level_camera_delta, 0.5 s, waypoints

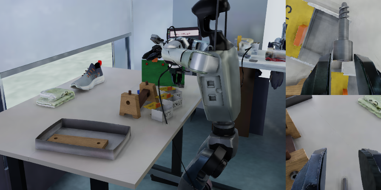R 15 353 1561, -77 34 -54, -58 0 82, 29. L 161 455 1481, 10 98 17, 78 3 -62, 18. Camera 549, 0 33 94, 100 0 0

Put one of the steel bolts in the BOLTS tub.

R500500500500500500501 L486491498500512505482
